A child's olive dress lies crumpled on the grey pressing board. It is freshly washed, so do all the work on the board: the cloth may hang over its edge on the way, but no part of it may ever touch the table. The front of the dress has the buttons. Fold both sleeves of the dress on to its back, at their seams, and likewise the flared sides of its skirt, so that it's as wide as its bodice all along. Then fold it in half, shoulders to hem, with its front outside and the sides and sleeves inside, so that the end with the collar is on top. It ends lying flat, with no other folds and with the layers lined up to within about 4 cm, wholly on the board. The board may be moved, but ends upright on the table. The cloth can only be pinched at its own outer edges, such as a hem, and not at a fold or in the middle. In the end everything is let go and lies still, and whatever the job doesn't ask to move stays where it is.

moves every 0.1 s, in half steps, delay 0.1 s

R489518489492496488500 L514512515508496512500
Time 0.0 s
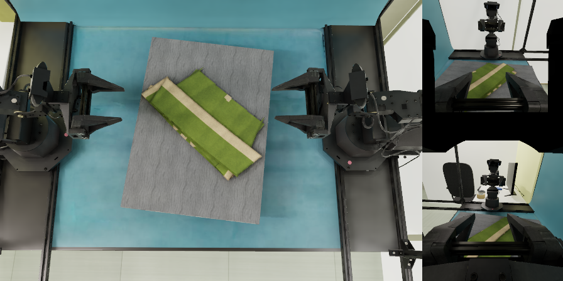C575 R535685322400493498498496600061 L451688323600500501501499400062

R477536475486490473500 L529526529516490527500
R471546462482486464500 L540528545519486532500
R472544460482488464500 L539524549518486534500
R476542459484490465494 L537524550517488533494
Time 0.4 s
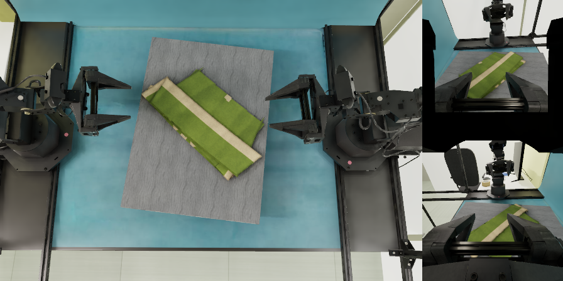C575 R531694317401512492493507600061 L456695328598519507505511401062

R479542456484490465494 L533524553518488534494
R484540457484490465494 L530524554516490535494
R488540456484492465500 L528524555516492535500
R491540459485494463500 L523526554514494534500
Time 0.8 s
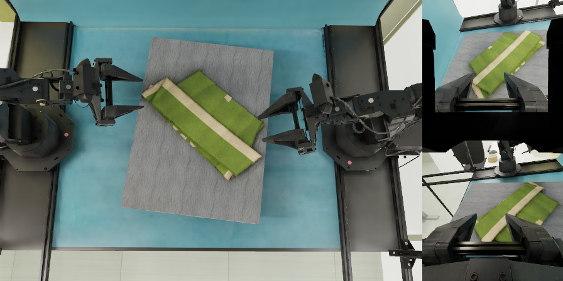C575 R529704311407534485491519598054 L460703337590541515506523403054

R494538458486494464500 L519526555509494533500
R497538459490498463500 L518526549505496534500
R499536461492498465500 L516526543503500532500
R502534468497500468494 L517524537502506531494
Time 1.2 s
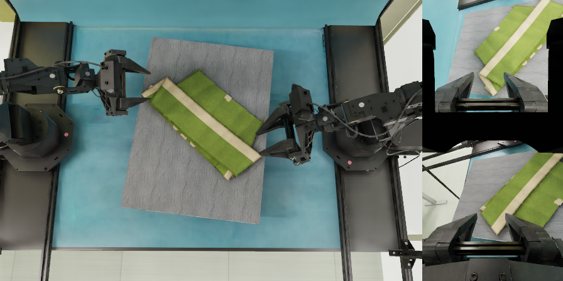C575 R529713304419555481497529596054 L463711344578560519499530405054

R502534477500504469494 L515524533500506529494
R503530482502510470495 L516520529495510526494
R503528487505512472500 L517520524494514524500
R502522493508514475500 L519516522491516521500
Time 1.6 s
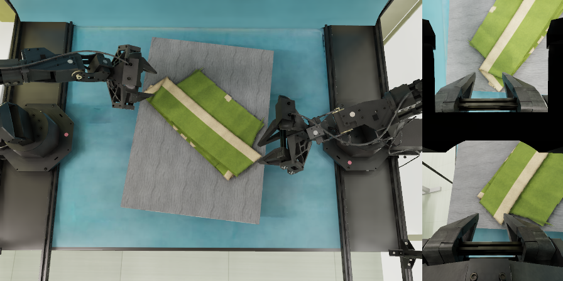C575 R531721301431571486510529595047 L464718349565575512485529405046

R499520498510514476500 L517514518489516520500
R498516501511518480495 L519510516486518516500
R497512503514520482495 L521508515485522514500
R493506506515522486495 L521504515484524509494
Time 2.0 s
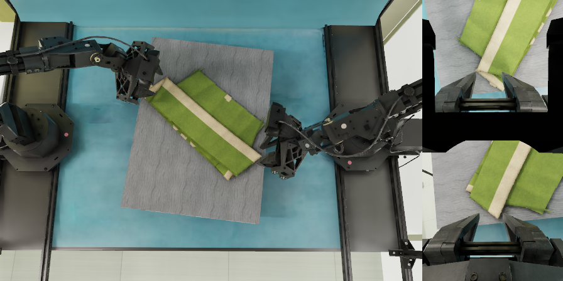C575 R532727302442582498527521594042 L467724351554584498467519407046

R492504508518524489500 L522500512483524505494
R491498511519526495500 L524496512482524501494
R489492513520526498500 L525494509481526499500
R487486512519524503500 L525488509479526493500
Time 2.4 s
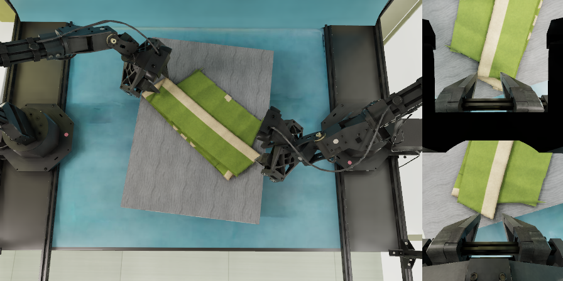C575 R532729304449585514543511589040 L469727351548586483452509413039

R484484511518522505500 L526484511481522491500
R483482507514516506500 L522480511485516490500
R483480505515514508494 L522478512486516487500
R483476505515516510494 L522476511487516485500
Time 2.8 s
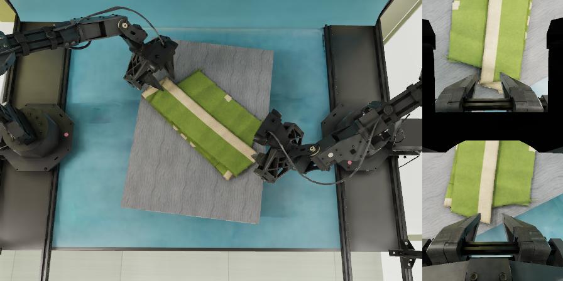C575 R530729307452582530557503582037 L472728352546582465438501421038

R485476504514516513500 L520476513487516485500
R486478502511510511500 L516474512490510488500
R489482499507504509500 L513476509495504491500
R491482496504500505500 L510476506498500492500
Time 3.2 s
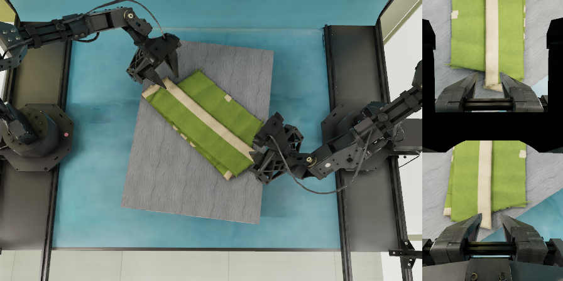C575 R528728307452578539563500577034 L474728354546578457432499426038

R493484498 L508476506500500492500
R495484497 L505478505500500494500
R495486495 L506478507500498494500
R495488497 L505482505
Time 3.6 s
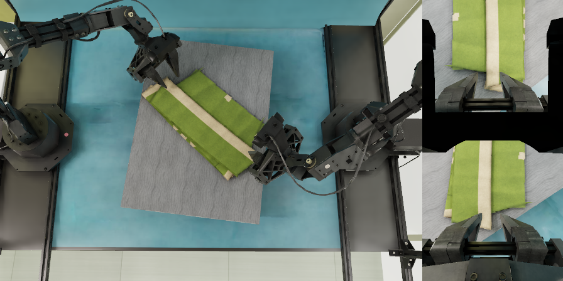C575 R528727307452578540563500577034 L475727354547577457432500427038

R498490499 L503484503
R498494501 L502486501
R498494501 L501490502
L500496500
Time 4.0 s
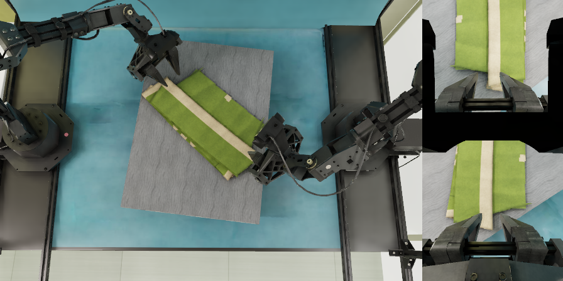C575 R528726307451577540563500578034 L475726354548576457432501426038

hold
hold
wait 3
L515498486
L530496473
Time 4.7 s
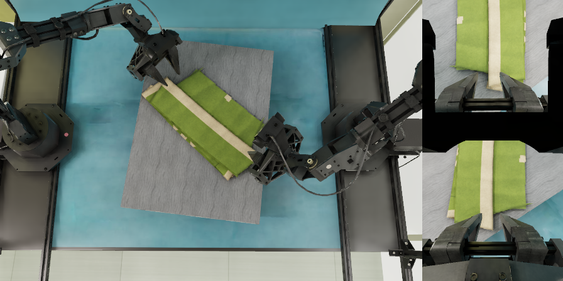C575 R528726307450577540563501578034 L475725354549576457433501426038

L526498474
R503518497 L515516479
R505528495 L506530492
R507538494 L503538497
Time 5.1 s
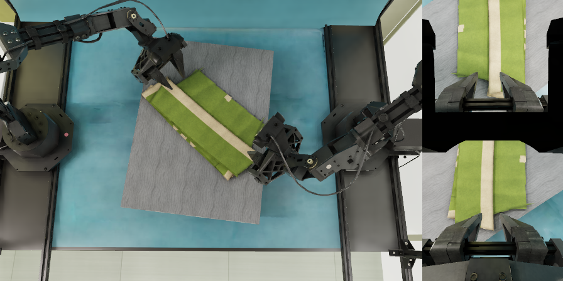C575 R527727307450577539564502577034 L479724352550576458433504426038

R509538495 L498544492495500505500
R510536497 L495542491495500505500
R511532501 L493540491495502505500
R509530502 L493538491497502505500
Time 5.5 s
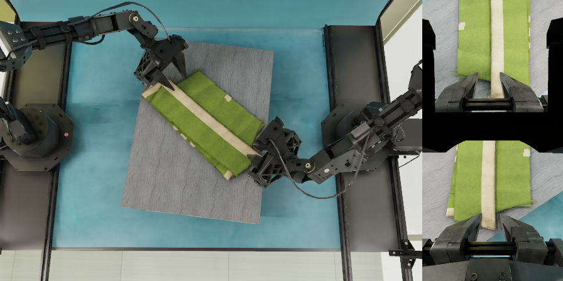C575 R527730306449577539563502577034 L480728352550576458433504426038

R509530502 L493538491495500505500
R508530500 L493536491495500505500
R508526500 L493534490495500505500
R509520502 L493526491497500505500
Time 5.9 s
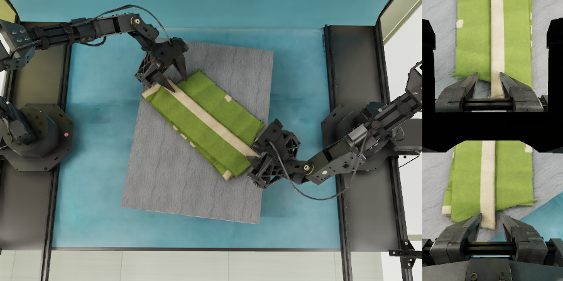C575 R527733305449577539563503577034 L480731352551575458433504426038

R510520506 L493522491497500505500
R511518503503500495465 L493522490497502505462
R511518503503500495465 L491520490496502507462
R512518505503500495480 L493520490496500507477
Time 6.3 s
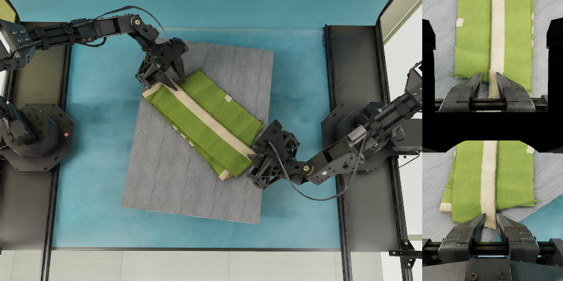C575 R527733305449576539563503578011 L480731352550576458433504426011

R512516505501500496489 L495516491497500505490
R511516503501500496489 L496512493499502502490
R509514502501500496489 L496508495499502502490
R509514504 L498506499
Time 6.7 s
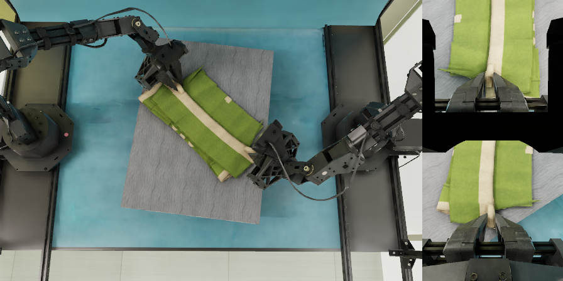C575 R527734305448576539562503578011 L479733351549576457433502426011

R509514504 L498504499
R509514504
R509512504
R509512504
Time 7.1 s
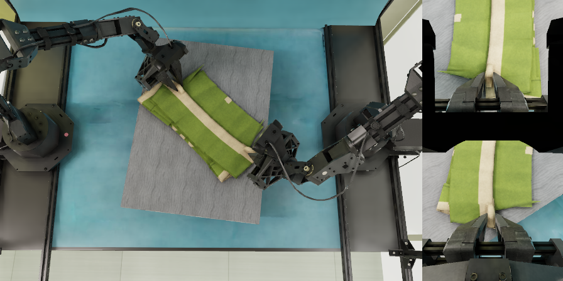C575 R527734305448576539562503578011 L479733351549576457433502426011

R509512504
R509512504
R509512504
R509512504
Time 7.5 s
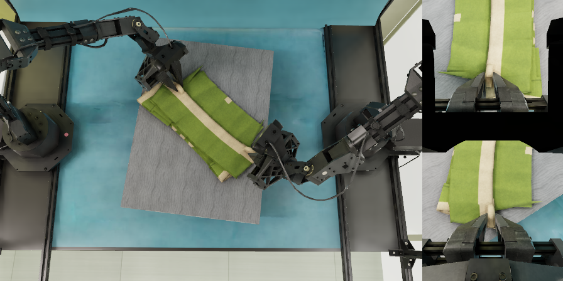C575 R527734305448576539562503578011 L479733351549576457433502426011

R509512504
R509512504
R509512504
R509512504
R509512504
R509512504 L501502502500498500514
R509512504 L501502502500498500511
R509512504 L498502501500500500508
R509512504
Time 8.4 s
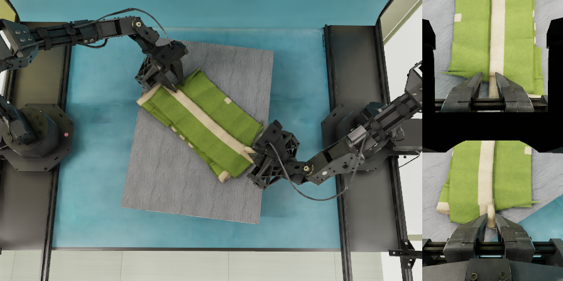C575 R527734305448576539562503578011 L479733351549576457433502426021

R509512504
R509512504
R509512504 L497500503
R509512504 L494502508
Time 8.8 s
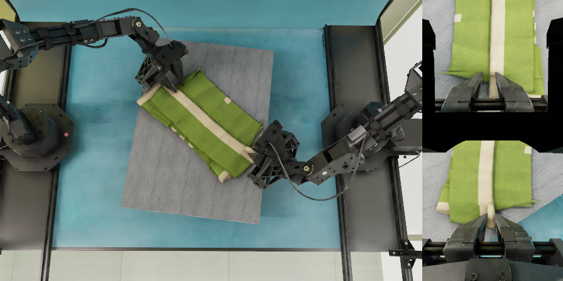C575 R527734305448576539562503578011 L479733351549576457432502426021

R509512504 L493504506
R509512504 L495506505
R509512504 L495506505499498502480
R509512504 L495504505498498501480
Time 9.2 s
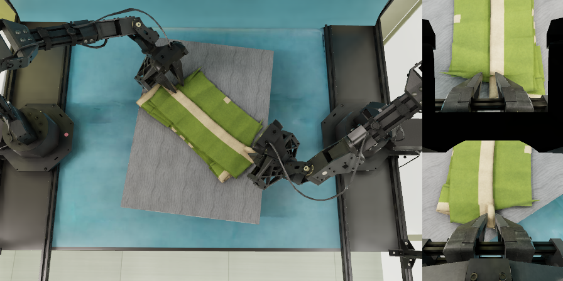C575 R527734305448576539562503578011 L479734351549576457432502427011

R509512504 L497502505500498500490
R509512504 L495504505501498502490
R509512504 L495502505501498502490
R509512504 L495502505
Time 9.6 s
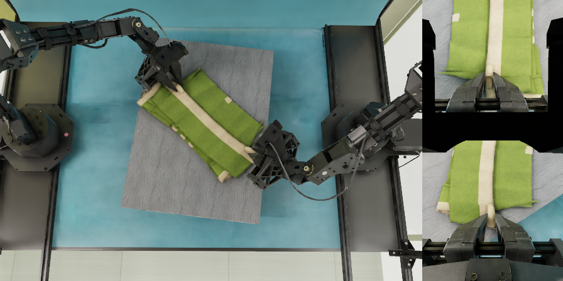C575 R527734305448576539562503578011 L479734351549576457432502427011

R509512504 L497502505
R509512504 L497502505
R509512504 L497502505
R509512504 L497502505
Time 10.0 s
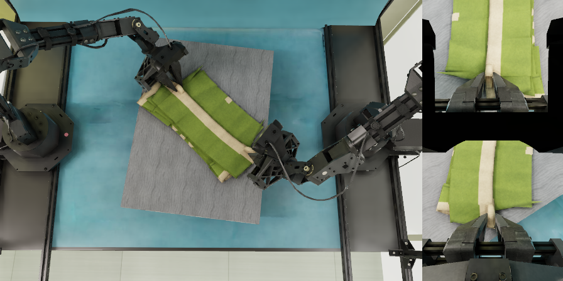C575 R527734305448576539562503578011 L479734351549576457432502427011

R509512504 L497502505
R509512504 L497502505
R509512504 L497502505
R509512504 L497502505
R509512504 L497502505
R509512504 L497502505
R509512504 L497502505
R509512504 L497502505
R511484489 L491472490500496500490
R512454476500500494490 L485444477501494502490
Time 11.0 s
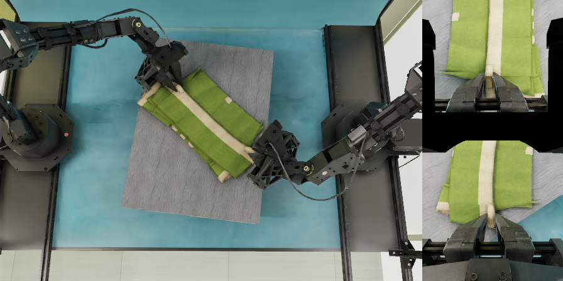C575 R528734306449577539563502578011 L478734351548576457432501426011

R509416456496496495490 L480408458500492500490
R499384444494494500490 L482380443501490498490
R495410460494496502490 L488408458503494495490
R496450478495498504490 L497448480502498493490
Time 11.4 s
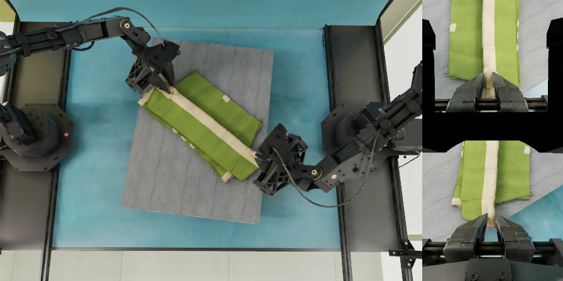C575 R530721299453579538561498579011 L474720343548578460436500423011

R493474491 L501474498
R492480494 L502480501
R492480494 L502480501
R492480494 L502478501
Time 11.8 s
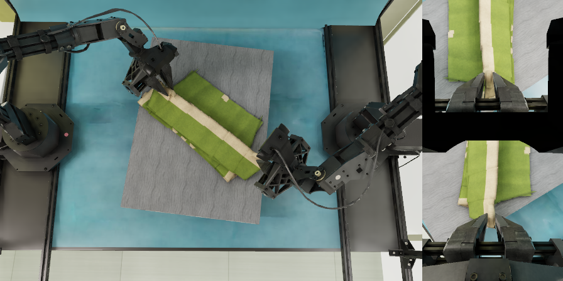C575 R530720298453580537561499579011 L474720342548578460436500423011

R495486497 L502484501
R496490499 L503488503
R498494499 L503492503
L501496504
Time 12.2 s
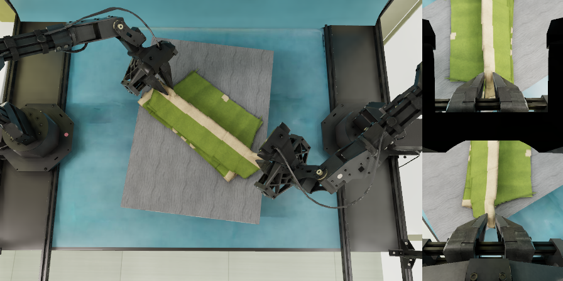C575 R529718298451579536561501580011 L474718342550577460437501423011

L503496503
L503496503
hold
hold
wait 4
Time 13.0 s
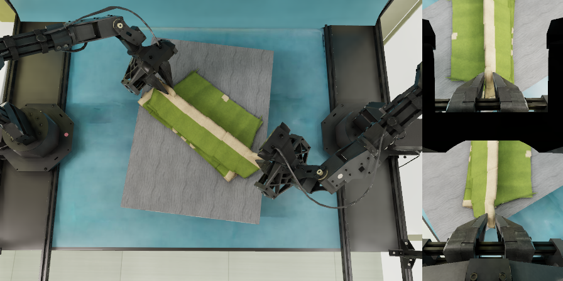C575 R529718298451579536560501580011 L474717343551577460437501423011

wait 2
R503460487500494500490 L489460476500494500490
R505420474499490498490 L479422454501488502490
R509396464499486498490 L470398436502486499490
R511392464498484499490 L467396426502488499490
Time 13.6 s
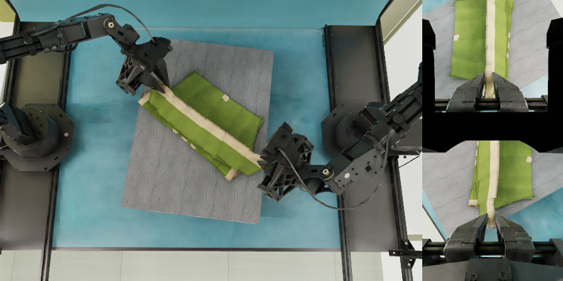C575 R530707294449579534556500583011 L471706337553576464443500418011

R510392468498484501490 L468396430502486499490
R509392473498484501490 L467396434502486501490
R510390476498484499490 L470394438504484499490
R509388481499482498490 L471394442504484499490
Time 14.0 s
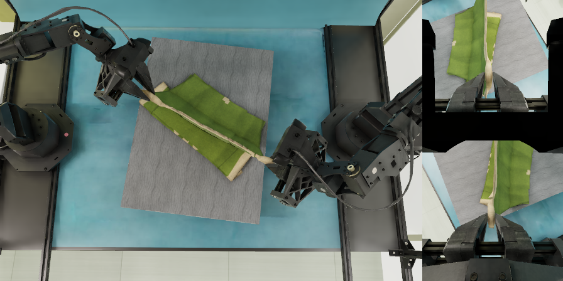C575 R532688289446580528546500589011 L465687325557576470453500412011

R507390488487482504490 L476394451493484504490
R506392492475484507490 L479396456481486507490
R504394499465486510490 L484402465472486510490
R500398506461488511490 L486404464466486512490
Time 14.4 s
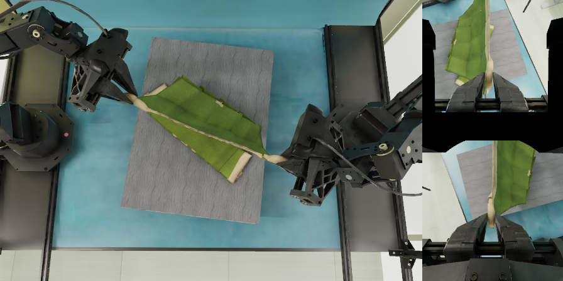C575 R533671286442580514536509593011 L460669317558575469462491408011

R498400509460486511490 L488408464462486513490
R498400507458486512490 L491412469462486513490
R497402511458486512490 L495414474462486513490
R497402513458486512490 L497414476460486513490
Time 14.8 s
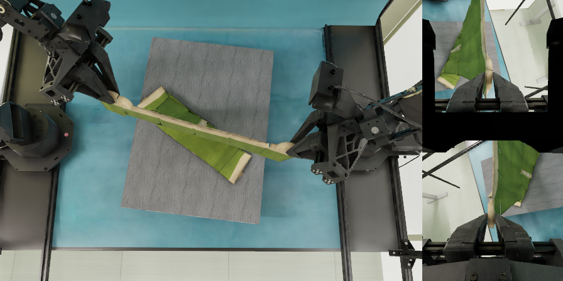C575 R534651288436576487525537590011 L456649310557569455473465410011

R496404516458484512490 L498416480460486513490
R497404519456484512490 L500418484460486513490
R496406524456484512490 L503420489460486513490
R497408528456484512490 L509420493460486513490
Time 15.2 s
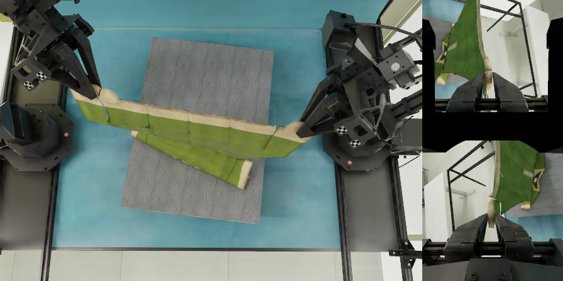C575 R535633293433564463513559579011 L453632305557560444485441421011

R494442516471488506490 L510452497475492509490
R491478505486494502490 L513486503491498505490
R491496490496494499490 L514504504
R490502493 L517510508
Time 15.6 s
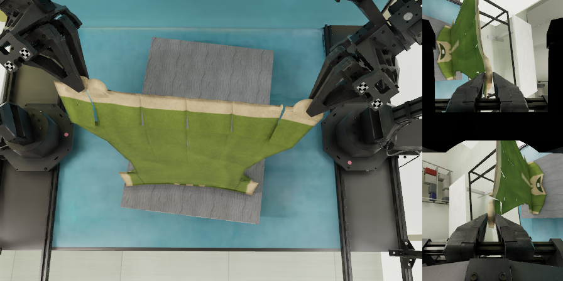C575 R535626295432557454508568572011 L452625304558556440489433426011

R490504494 L517512508
R488506495 L516512506
R491504496 L512508505
R493502498 L509506504
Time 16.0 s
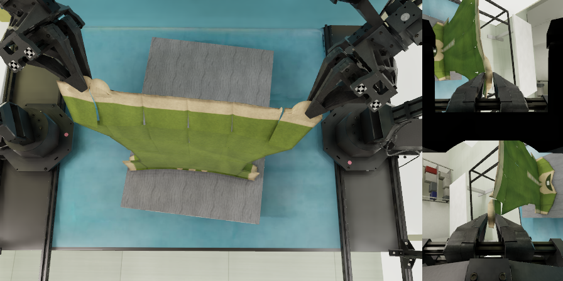C575 R534626295433558453508569572011 L454626305557556440489433427011

R496502499 L507504502
L502502501
L500502500
hold
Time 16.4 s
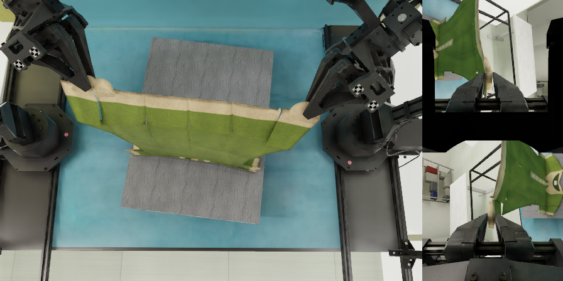C575 R534626295433557452508569572011 L454626305557556440490433427011

hold
hold
hold
hold
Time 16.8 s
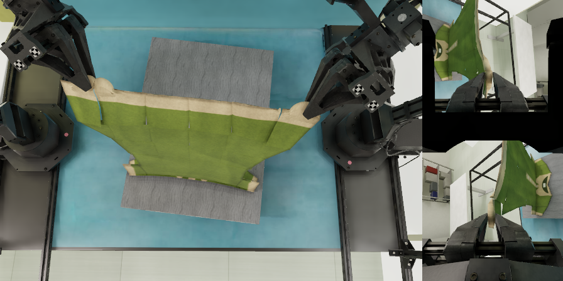C575 R534626295433557452508569572011 L455626305557556440490433427011

hold
hold
hold
hold
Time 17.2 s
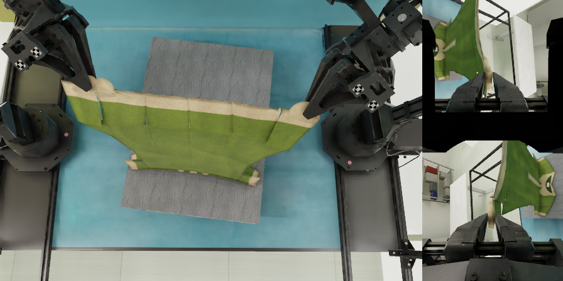C575 R534626295433557452508569572011 L455627305557556440490432427011

hold
hold
hold
hold
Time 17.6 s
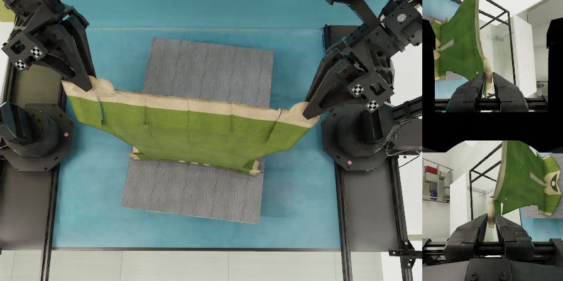C575 R534626295433557452508569572011 L455627305557556440490433427011

hold
hold
hold
hold
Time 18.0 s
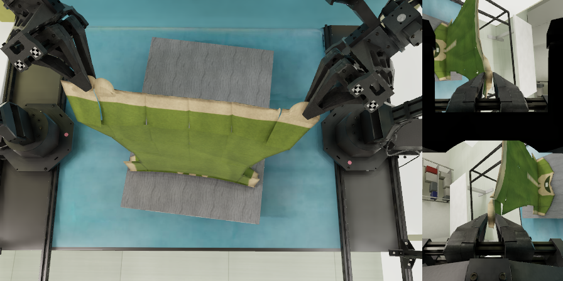C575 R534626295433557452508569572011 L455626305557556440490433427011

hold
hold
hold
hold
